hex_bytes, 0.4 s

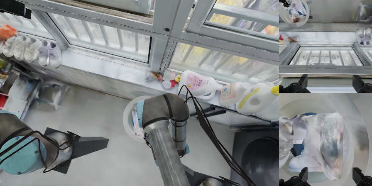R 46 1240 35, -18 97 19, 8 20 -98, 88. L -328 330 318, 12 89 44, -96 0 27, 88. Camera 1097, 0 96 27, 100 0 0

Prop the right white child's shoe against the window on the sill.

83D7E888985E7997F6000800800800800800800000
